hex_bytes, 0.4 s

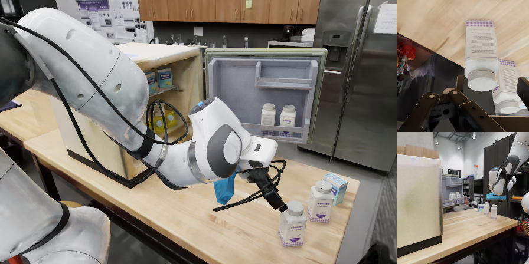R 193 471 534, 57 82 4, -7 0 100, 67. Camera 622, -2 44 90, 100 4 0

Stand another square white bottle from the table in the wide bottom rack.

80D7F693280A7FD7F7005
